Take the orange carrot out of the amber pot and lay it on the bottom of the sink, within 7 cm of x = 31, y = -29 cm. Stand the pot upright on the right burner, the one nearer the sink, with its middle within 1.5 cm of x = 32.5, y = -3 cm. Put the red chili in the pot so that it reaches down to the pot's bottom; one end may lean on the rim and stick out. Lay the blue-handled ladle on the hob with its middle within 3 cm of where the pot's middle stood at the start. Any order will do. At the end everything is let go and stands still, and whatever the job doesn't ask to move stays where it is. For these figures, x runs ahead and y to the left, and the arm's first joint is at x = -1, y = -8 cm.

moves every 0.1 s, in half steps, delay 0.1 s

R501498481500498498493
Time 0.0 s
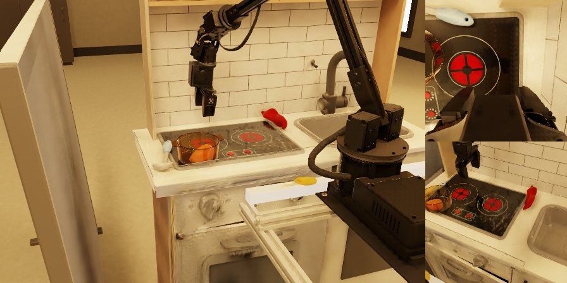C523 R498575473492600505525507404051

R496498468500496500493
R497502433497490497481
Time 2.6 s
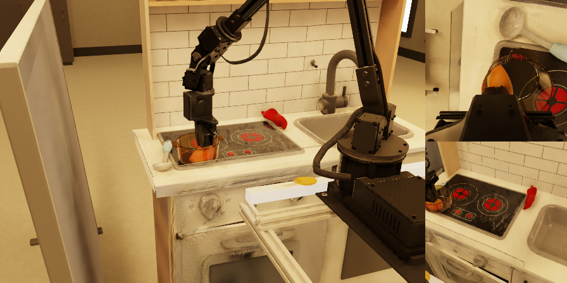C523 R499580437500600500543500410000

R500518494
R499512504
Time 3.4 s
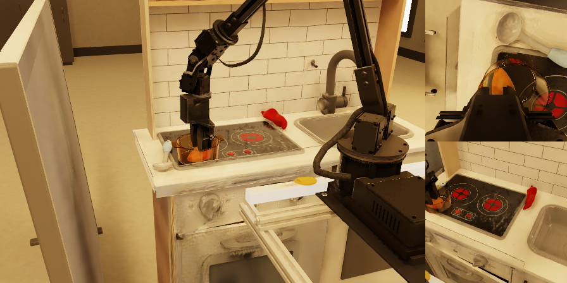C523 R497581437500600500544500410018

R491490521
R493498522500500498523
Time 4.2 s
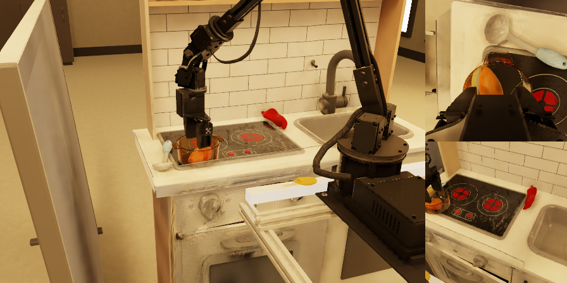C523 R495580440500600500543500409044

R501498506
R503500503
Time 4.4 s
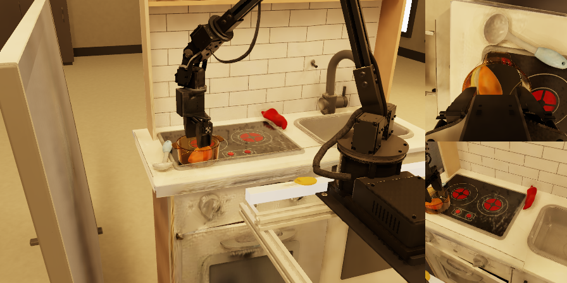C523 R495580440500600500543500409044

hold
hold
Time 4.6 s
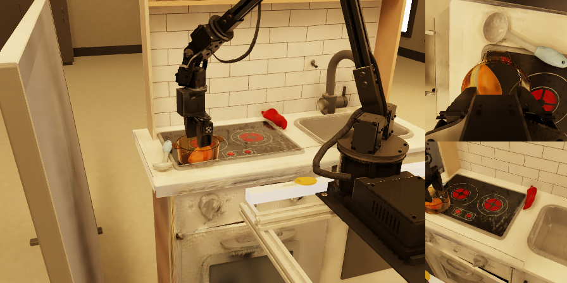C523 R495580441500600500542500409044

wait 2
R501508498500474502500
R507514494500448502500
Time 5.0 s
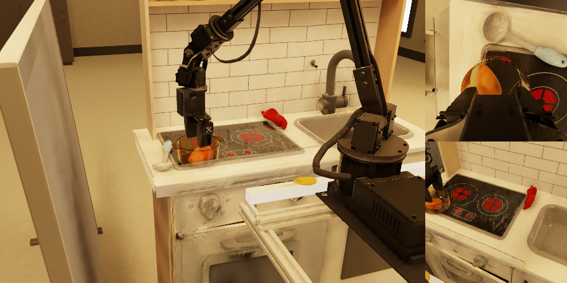C523 R495580441501600500546500411044

R508510492500468500500
R507506486500494500500
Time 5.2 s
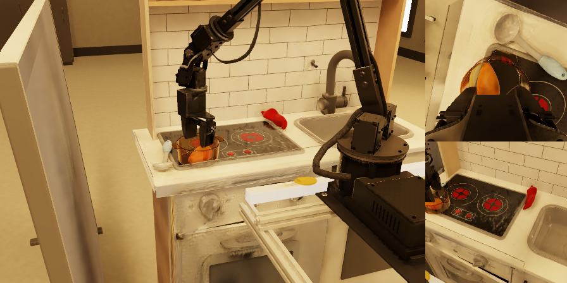C523 R496580441500600500561500421044

R505518488
R504530491
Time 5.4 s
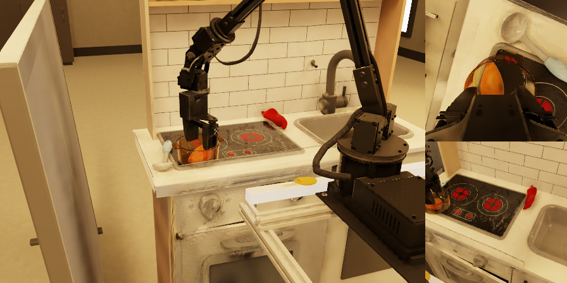C523 R497581440501600500562499422044

R496530501
R491530506
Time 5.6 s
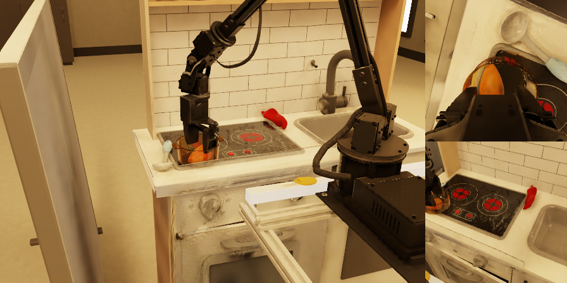C523 R497583440500600500562500422044

R495524505500500500491
R497516503502500501491
